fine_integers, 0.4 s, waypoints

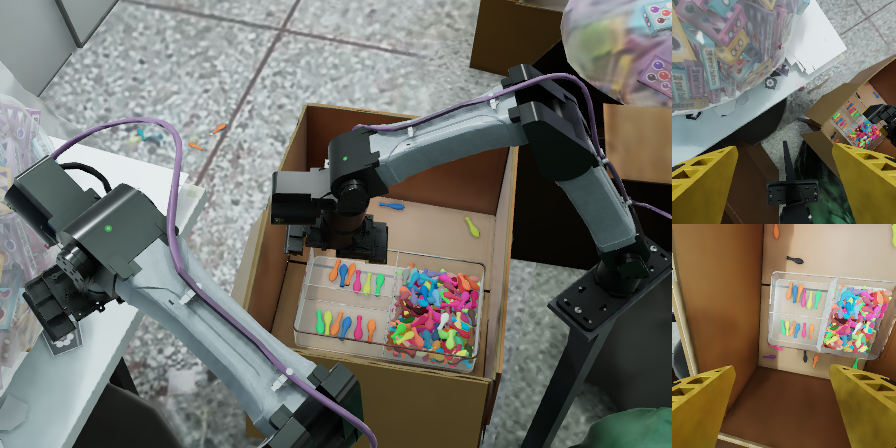R 282 14 63, 24 -6 -97, -66 -74 -11, 92. L 277 349 303, 46 -2 -89, 0 -100 2, 93. Camera -279 463 1094, 47 -38 -80, -63 -78 0
28234,1425,6349,-28823,11194,-3801,9179,27730,34934,30281,30324,49,7450,9300

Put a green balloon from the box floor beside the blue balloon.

25779,-163,7750,-30018,11618,-3081,9235,27717,34918,30307,30316,44,7461,9300
